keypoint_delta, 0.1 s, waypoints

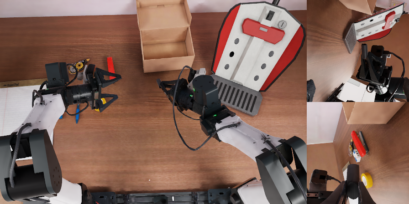R 32 771 343, -69 42 58, 35 90 -24, 13. L -120 755 330, 90 31 30, 21 -92 33, 93. Camera 913, 0 94 35, 100 0 0

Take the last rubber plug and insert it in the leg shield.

R546475507585561529590529535 L491506476500495500499504499
